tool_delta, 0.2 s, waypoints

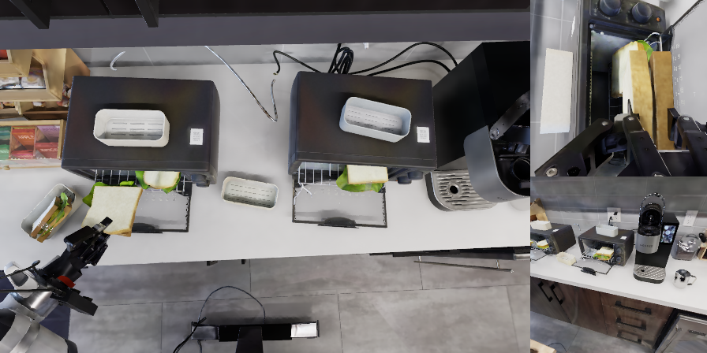R -350 809 53, 55 31 78, -3 94 -35, 27. Camera 963, 3 98 21, 100 -3 0

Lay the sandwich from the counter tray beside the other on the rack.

R468491534502498498473
